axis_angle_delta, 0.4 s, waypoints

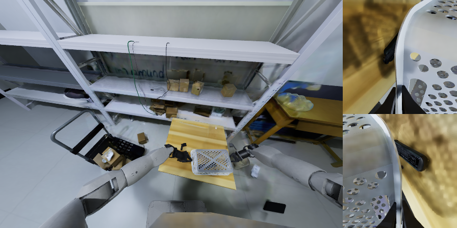R 410 -390 97, -23 85 -48, 17 -45 -88, 7. L 413 -99 93, -19 -85 -50, -19 -47 86, 7. Base. Camera 157 60 891, 69 -1 -72, 0 -100 1

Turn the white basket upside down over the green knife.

right position: 0.3 -0.4 -5.2; rotation: -0.41 0.91 -0.03 10.6; gripper: 0.0
left position: 0.1 -0.3 -5.2; rotation: 0.38 0.92 0.09 10.2; gripper: 0.0
base: 0.0 0.0 0.0
